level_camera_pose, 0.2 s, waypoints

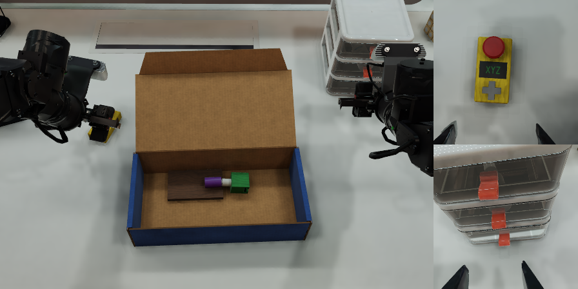R 290 592 539, 6 51 86, 100 -1 -6, 41. L -235 625 480, 11 90 42, 97 0 -26, 61. Camera 698, 0 82 58, 100 0 0
R573648385506551586600499494041 L441656370511590542597500474061

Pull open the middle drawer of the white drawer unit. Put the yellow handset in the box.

R573648385506551586600499494042 L441656375514587547596501471062
